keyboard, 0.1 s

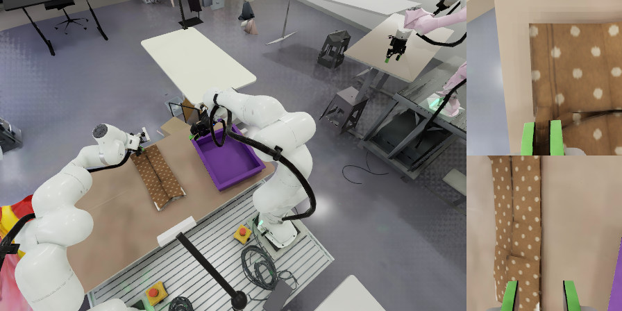R -220 911 763, -68 67 -29, 56 73 39, 36. L -541 1007 758, 9 91 40, 56 29 -78, 12. Camera 1081, 0 82 58, 100 0 0

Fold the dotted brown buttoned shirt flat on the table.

R> x1 L> x12
